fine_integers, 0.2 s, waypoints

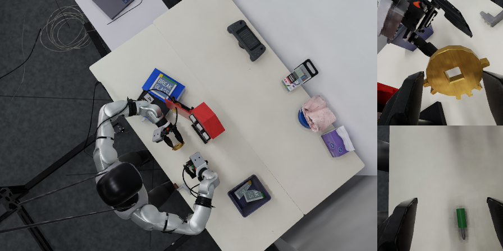R 265 -69 83, -15 65 -74, 97 -7 -25, 59. L 262 32 140, -2 -93 -37, -74 26 -61, 50. Camera 229 -99 1504, 9 12 -99, 80 -60 0
26504,-6896,8327,-18707,-15909,-4381,5889,26249,3216,14008,9070,-20764,13963,4976

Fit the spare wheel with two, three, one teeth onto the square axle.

26706,-6391,9945,-17584,-14230,-5617,5890,26880,498,15600,9387,-18519,15368,3470
